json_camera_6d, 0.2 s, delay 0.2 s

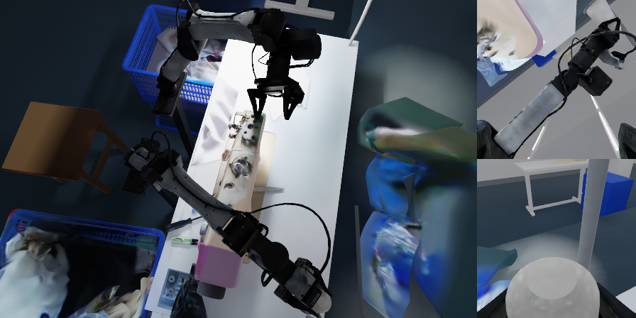R 184 323 695, 76 65 -2, -63 73 -27, 51. L 86 -116 797, -14 99 -1, 75 10 -66, 91. Camera 1064, 0 -35 -94
{"right": {"position": [0.184, 0.323, 0.695], "rotation": [0.160, -0.222, -0.962, -0.629, 0.728, -0.273], "gripper": 0.051}, "left": {"position": [0.086, -0.116, 0.797], "rotation": [0.650, 0.103, 0.753, 0.747, 0.099, -0.658], "gripper": 0.091}}

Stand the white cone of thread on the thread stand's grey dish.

{"right": {"position": [0.183, 0.322, 0.695], "rotation": [0.167, -0.216, -0.962, -0.629, 0.728, -0.273], "gripper": 0.030}, "left": {"position": [0.087, -0.116, 0.797], "rotation": [0.651, 0.103, 0.752, 0.746, 0.098, -0.659], "gripper": 0.092}}
